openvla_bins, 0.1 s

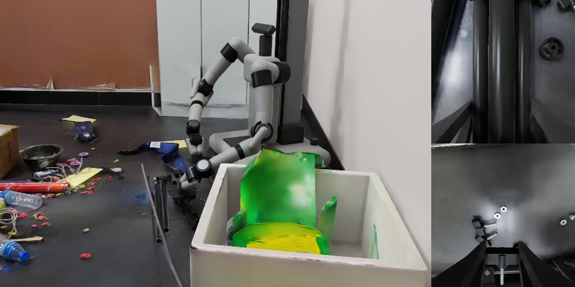R -86 170 1950, 0 94 35, 26 33 -90, 31. L -154 257 1859, -19 63 75, 94 -12 33, 54. Camera 892, 0 -94 -34

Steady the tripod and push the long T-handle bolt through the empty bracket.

122 127 131 128 126 128 0 128 128 128 128 128 128 37
